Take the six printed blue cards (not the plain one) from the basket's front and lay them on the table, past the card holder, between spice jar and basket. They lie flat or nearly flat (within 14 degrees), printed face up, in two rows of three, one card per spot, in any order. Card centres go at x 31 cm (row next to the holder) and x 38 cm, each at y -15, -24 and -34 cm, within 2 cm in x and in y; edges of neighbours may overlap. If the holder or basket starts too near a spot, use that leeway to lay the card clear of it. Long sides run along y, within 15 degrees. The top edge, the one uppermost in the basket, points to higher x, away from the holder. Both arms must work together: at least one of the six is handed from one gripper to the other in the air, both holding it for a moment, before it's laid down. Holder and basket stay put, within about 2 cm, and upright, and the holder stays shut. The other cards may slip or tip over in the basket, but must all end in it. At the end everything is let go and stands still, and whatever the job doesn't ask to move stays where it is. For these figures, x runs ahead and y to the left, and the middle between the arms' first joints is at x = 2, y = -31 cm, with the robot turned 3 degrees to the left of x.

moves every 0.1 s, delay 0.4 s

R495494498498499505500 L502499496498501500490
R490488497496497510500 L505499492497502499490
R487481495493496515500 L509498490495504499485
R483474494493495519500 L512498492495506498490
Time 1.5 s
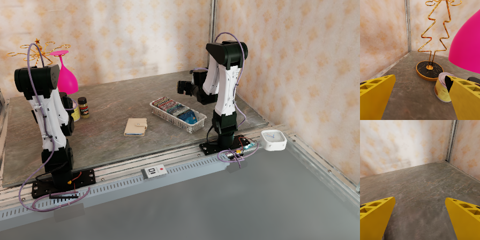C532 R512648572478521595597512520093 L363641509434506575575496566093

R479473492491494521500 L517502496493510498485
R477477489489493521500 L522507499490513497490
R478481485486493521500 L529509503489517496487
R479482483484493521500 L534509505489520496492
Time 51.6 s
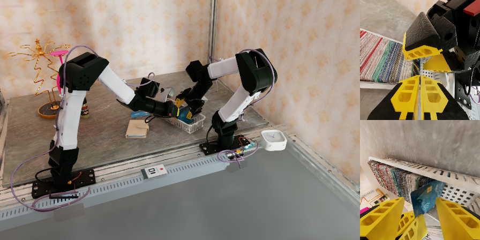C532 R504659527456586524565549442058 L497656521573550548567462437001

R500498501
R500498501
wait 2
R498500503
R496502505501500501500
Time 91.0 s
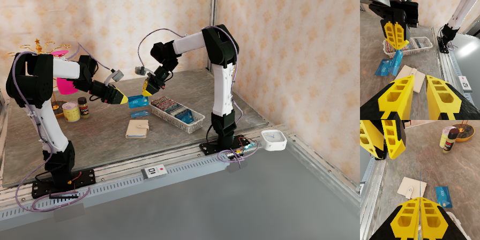C532 R461638526434570471469509594000 L448631506584549525538482409021

R466500497486500497500 L516513492494490498500
R464503496484500497500 L515510494496491498500
R464505495483501496500 L514508499497491498500
R467505495485501496500 L512508500498491498500
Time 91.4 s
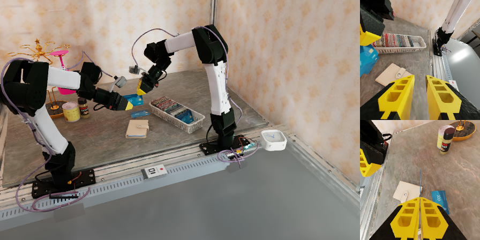C532 R453639531436569466469517593001 L453635497586546524540470413021

R466507492484501495500 L508508503498493499500
R465508491483501494500 L503507506498494500500
R470507492484501495500 L501506508499495500500
R471512491483500494500 L501506506499496501500
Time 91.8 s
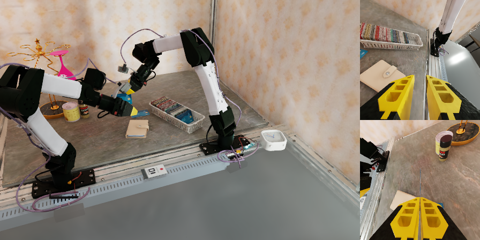C532 R440640534437566459468526591001 L458638491586545524542464417021

R472516490482500493500 L501506506500497501500
R472518491481500493500 L501507506500497501500
R478522488480500492500 L501507506500497501500
R490517486483501492500 L501507506500497501500
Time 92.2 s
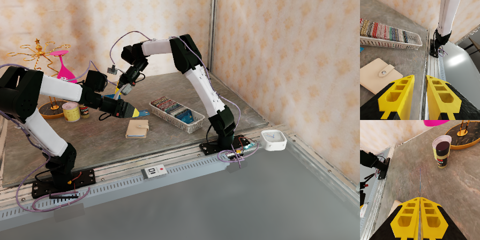C532 R429643535438563453469536588001 L459639491586545525544461419021

R495516486487501493500 L501507506500497501500
R497513486491501495500 L501507506500497501500
R493514488493500497500 L501507505500497501500
R492518489494500498500 L501506504
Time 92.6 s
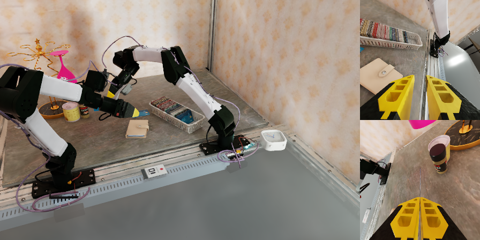C532 R419648537440559446470546583001 L459639491586545525544461419021

R493520491495500499500 L501503502
R494518493496500499500 L501502502
R495517494496500500500 L501502501
R494517494496500500500 L501502500
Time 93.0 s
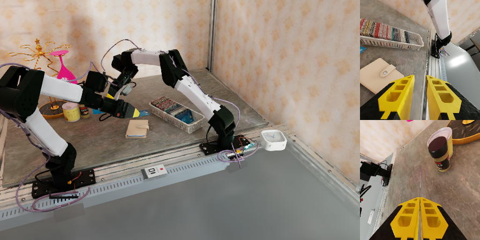C532 R418651535442558443472552581001 L459640492585545527546461420021

R495517493496500500500 L501503500
R497516494497500499500 L501503500
R498515496497500498500 L501503500
R497511496 L501503500
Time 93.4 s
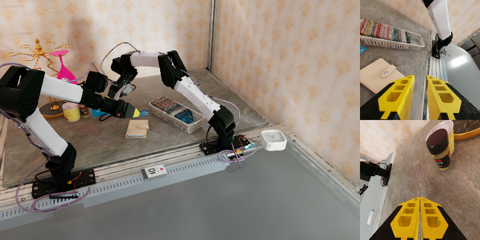C532 R418654535442558442473553580001 L459640492585545528546461420021

R497510496 L501503500
R497508497 L500502500
R496506497
R496506497
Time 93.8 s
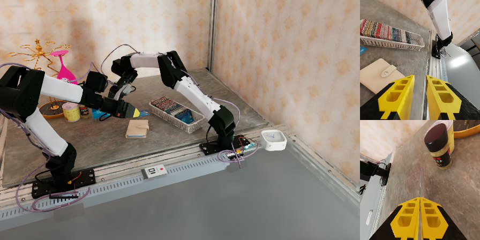C532 R418656535442558442473553580001 L459640492585545528546462420021

R496506497
R497506497
R497506496
R497507496
R497507496
R497507496
R497507496
R497507496
R498509495
R499511495499499498500
R500513495498499498500
R500514495498499497500
R500510496
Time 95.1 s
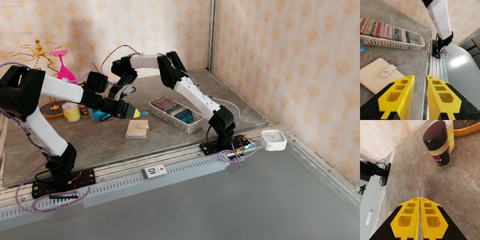C532 R418656535443558442473554580001 L459640492585545528547461420021

R500507497
R499501499
R499499500
R500499500500500500526
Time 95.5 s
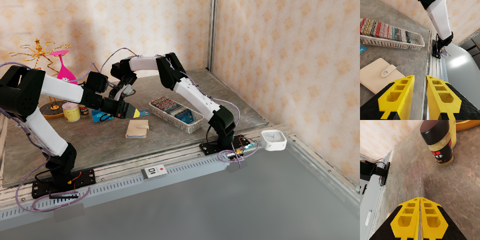C532 R418660534444558441474555579001 L459640492585545528547461420021

R500498500500500500526
R500498500500500500518
R500498500
hold
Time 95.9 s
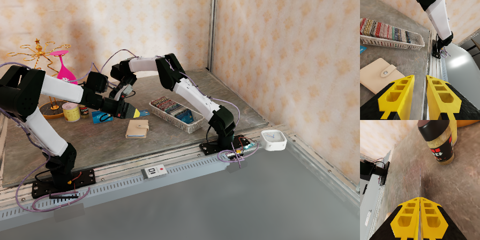C532 R417661533444558441474556579004 L459640492585545528547461420021

hold
R500498500500500500526
R500498500500500500526
R500498499500500500514
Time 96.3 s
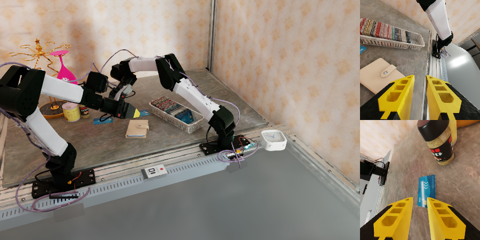C532 R417661533444558441474556579026 L459640492585545528547461420021

hold
hold
hold
R500493503
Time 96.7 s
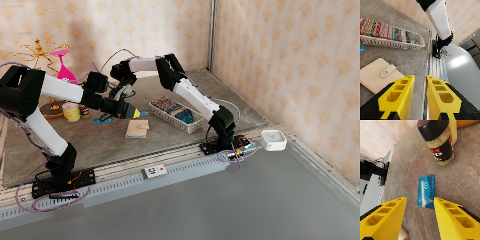C532 R417661533444558441474556579052 L459640492585545528547461420021

R500488506
R501481506500502500500
R507479503499503498500
R510480502500507498500
R509473504503511500500
R510462507507515503500
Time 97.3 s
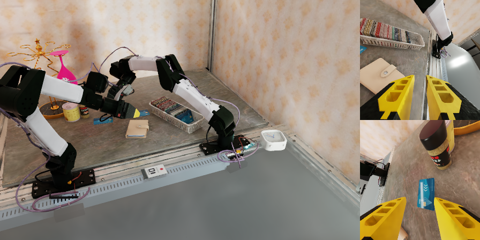C532 R416658535443558442472553580052 L459640492585545528547461420021

R505449515513518507500
R510447516515522508505
R515451517515524508505
R524458516513526506505
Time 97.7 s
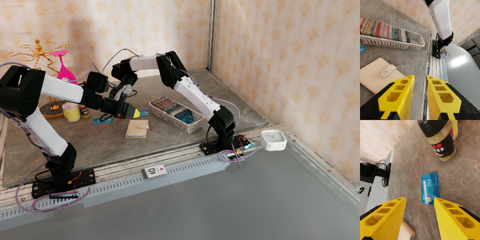C532 R420659532445559441481560578052 L459640492585546527547461420021

R526459519513527507500
R520466521512523507500
R523468520512523507500
R527470518512523506500
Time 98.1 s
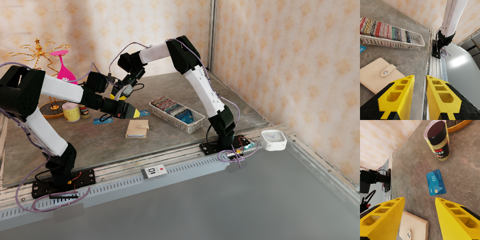C532 R426648530436562455494554584057 L459640492585546527547461420021

R530474515511522505500
R533470516512522505500
R535471517513522506500
R537475515512522505500
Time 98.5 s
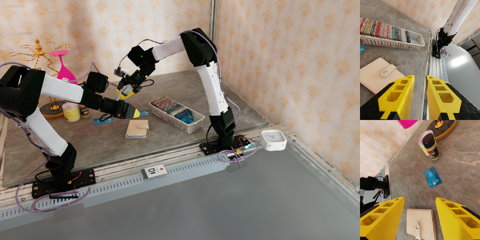C532 R435642530428564472511550586059 L459640492585546527547461420021

R539478515512522505505
R540479515512523505505
R542481515511523505500
R544482515511523504500
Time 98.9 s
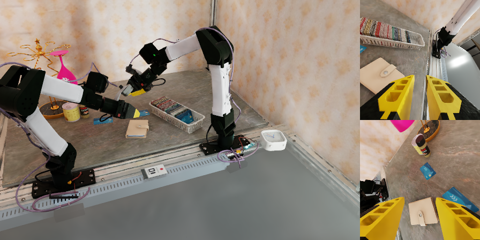C532 R447638529425565487525546585059 L459640492585546527547461420021

R544484515511522504500
R546487514511522503500
R548492513510522502500 L505498505500499500500
R549495512509522501505 L509497510501498500500
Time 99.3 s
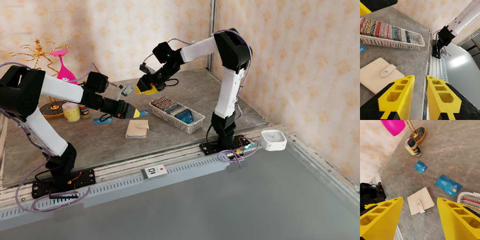C532 R460636528424565503540542582063 L459640492585546527547461420021

R551499511508522500500 L513495514501496500500
R538501509506517499500 L511490514503497499500
R539504509505518498500 L515482523506495497500
R543506509505519498500 L519479530508493496500
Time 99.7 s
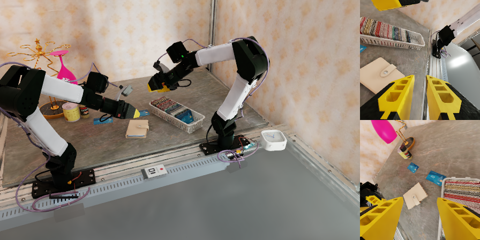C532 R473633528425563520552538576064 L459641492584546527547461421021

R547508508505520498500 L523479532508493496500
R548507508506520498500 L527480536508491496500
R545508508505519497500 L531481540507490496500
R535508508504515497500 L525482533507491496500
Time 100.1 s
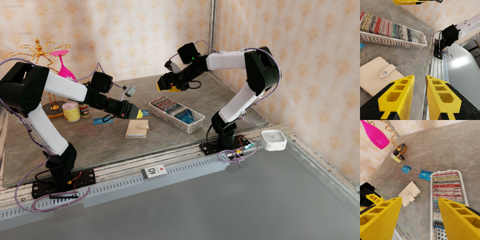C532 R484633529429562532562535570068 L462642495583549528550460423021

R523507507489524507509 L525483535506490495500
R513505506476533518509 L527483537506489495500
R510504506478530517505 L524483533506491495500
R509503507473536522508 L526485534506491495500
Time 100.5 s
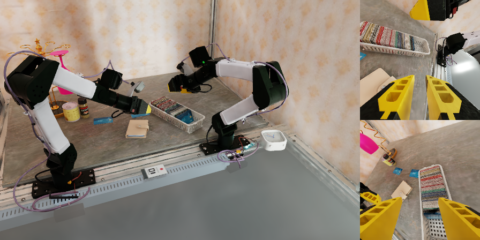C532 R496635530435561544573533560068 L470641502581549533554461426021

R509502507468541526507 L528485536506490495500
R509502507474535521500 L525485532506491495500
R509502507470539524507 L525487531506491495505
R509502507466543528507 L523487531506490495505
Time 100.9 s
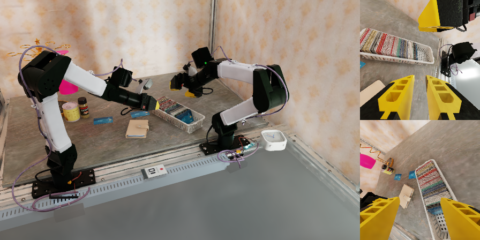C532 R498635530437563546578552535078 L476642510578549539560461430021

R507509506471535520500 L527494529506493496500
R505516505479523510500 L527502523505495496500
R505520506487513501500 L523506517504497496500
R505522506491508497500 L521506514504498496500
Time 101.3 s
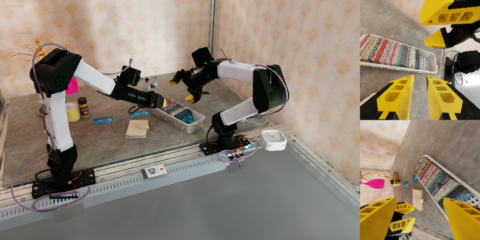C532 R499636530438564545568573491088 L483642517575548544564461434024

R505516506495506497500 L516496512505498496500
R505514505497505497500 L515492511506498495500
R505514505498504497500 L514490510507498495500
R506511505499504497500 L513490510507498495500
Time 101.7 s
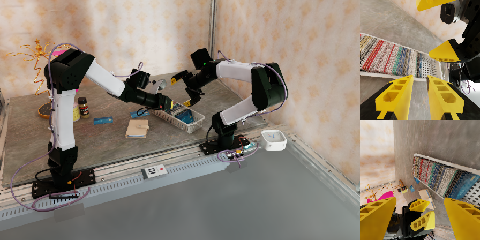C532 R499639531440568542556573461089 L489648521573550546566461436026

R506512505499504497500 L513492509506498495500
R505511505499504497500 L512492509506498495500
R505511505499504497500 L512492509505499495500
R505510505500503497500 L511492509505499495500
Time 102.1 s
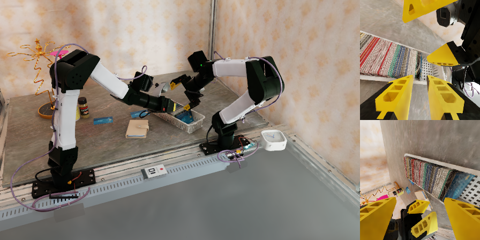C532 R499644531443574537558567454089 L491651522573550546567462436026

R505506506502503498500 L509492507504499496500
R505503506503503499500 L507492506504500496500
R505501506503503499500 L506492505504500497500
R505501506503503499500 L506492505504500497500
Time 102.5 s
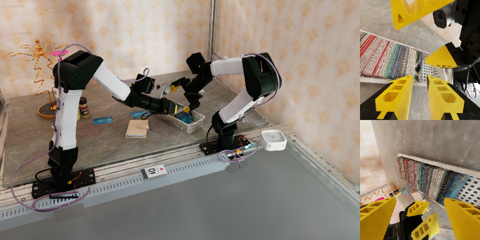C532 R499648531446577534560563451089 L493653522573550547567462436026

R505501506504503499500 L506492505504499497500
R505500506504503500500 L506492505504500497500
R505500506504503500500 L506492505504500497500
R505500506504503500500 L506492505504500497500
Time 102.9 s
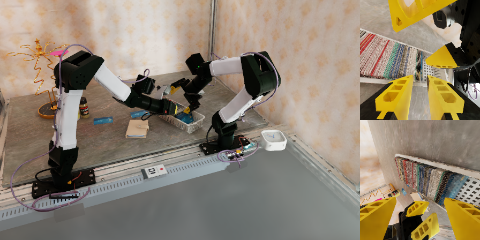C532 R499649531447578532560562450090 L493654522573550547567462436026

R505500506504503500500 L506492505504500497500
R505500506504503500500 L506492505504499497500
R505500506504503500500 L506493505504499497500
R504499505504503500500 L505493505503500498500
R503497505504503500500 L504494504502500498500
R502495506505502500500 L503494504
R501496506504502500500 L503495504
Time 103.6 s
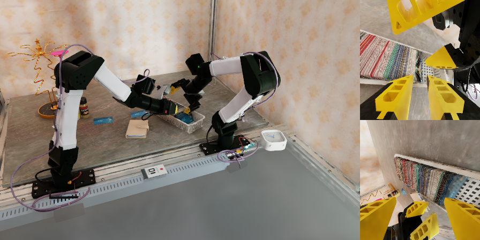C532 R499649531447578532560562449090 L493654522573549547567462436026

R501497506504502500500 L502495504
R501497506504502500500 L502495504
R501497506504502500500 L502496504
R501497505504501500500 L502496504
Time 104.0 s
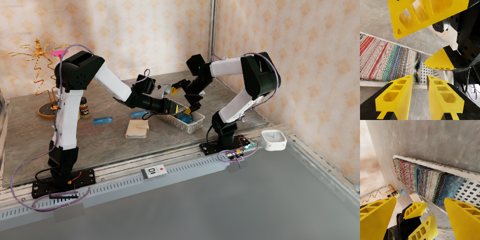C532 R500650531447578533560562449090 L494653522574548547566462435026

R501497505503501500500 L502496504
R501497505503502500500 L502496504
R501497505503502500500 L502496504
R501497505503502500500 L502495503
R501497505503501500500 L501496503
R501497505503501500500 L501497502
R501497505503501500500 L501498501
R500497505503501500500 L500498501
R500497504503501500500 L500498501
R500497504503501500500
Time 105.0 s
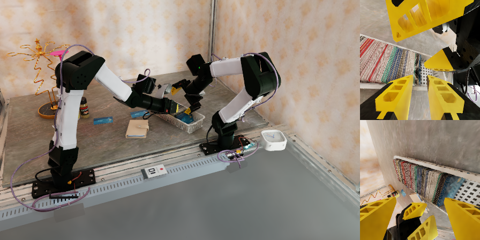C532 R500650531448578533560562449090 L494652523574547547566462435026

R500497504503501500500 L500498501
R500497505503501500500
R500497504503501500500
R500497504503501500500
R500497504503501500500
R500497504503501500500
R500497504503501500500
R500497503
R500497503
R500498503
R500498502
R500498502
R500498502
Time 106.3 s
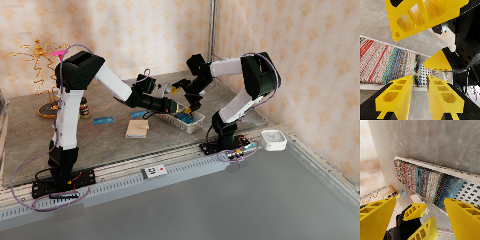C532 R500649531448578534560562449090 L494652523574547548566462435026

R500498502
R500498502
R500498502
R500498502
R500498502
R500508500497500498500
R501518498493500495500
R500518498493500495500
R501520497492500495500
R502520498492500495500
R502516498494500496500
R502517497494500495500
R501514497495500496500
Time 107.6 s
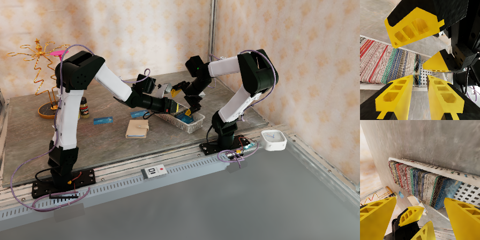C532 R500653531451581531562558446090 L494652523574547548566462435026

R502515497494500496500
R502514497495500496500
R503513497495500496500
R503513497495500496500
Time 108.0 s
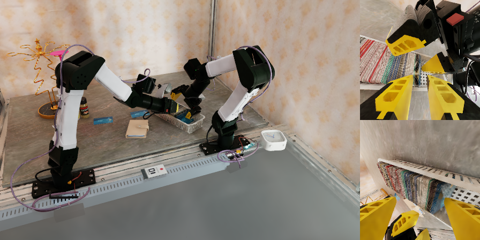C532 R501657531454585526564552443090 L494652523574547548566462435026

R503513497495500496500
R502509497496500497500
R501505498
R501503498
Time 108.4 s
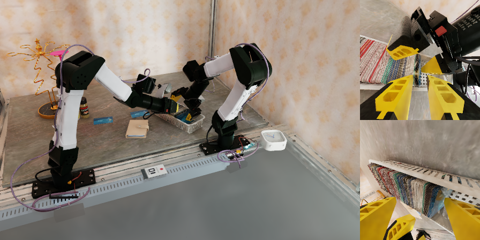C532 R501660530456587523565548441090 L494652523574547548566462435026

R502503498
R502503499
R502503499
R501503498
